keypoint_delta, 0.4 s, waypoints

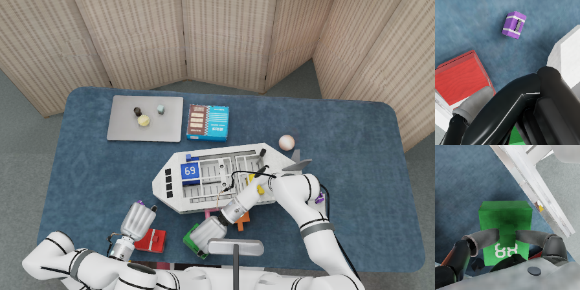R -26 1226 170, -11 99 -9, -66 -14 -74, 17, tips 3 100 118, -8 118 144, -14 80 85, -30 80 74, -46 82 67. L -228 1203 249, 13 97 22, 49 -26 83, 34, tips 8 94 125, 27 124 145, 22 86 74, 40 82 70, 57 84 61. Camera 1337, 1 92 40, 100 -1 0

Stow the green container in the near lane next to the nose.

R649490524423479449440471485i500500500 L500500500502499505496502494t500500499i500499500r500500500l500500500
